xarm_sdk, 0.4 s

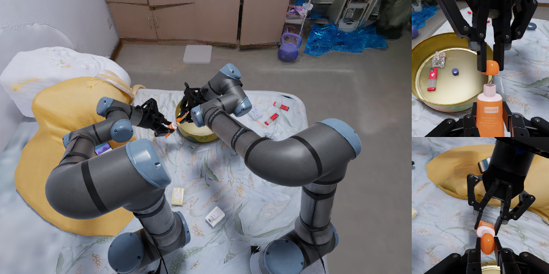R 542 124 210, -19 67 -72, 83 50 24, 23. L 528 175 165, 21 -68 -70, -96 -29 0, 39. Camera -101 -11 1077, 54 2 -84, 4 -100 0
right.set_servo_cartesian([542.2, 124.1, 210.0, 161.6, -40.7, 133.3])
right.set_gripper_position(220)
left.set_servo_cartesian([527.8, 175.0, 164.9, -179.9, -45.2, -72.9])
left.set_gripper_position(376)

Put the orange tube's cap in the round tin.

right.set_servo_cartesian([577.2, 95.3, 177.0, 171.9, -26.8, 117.6])
right.set_gripper_position(5)
left.set_servo_cartesian([466.5, 164.7, 150.0, -166.7, -34.3, -97.0])
left.set_gripper_position(0)
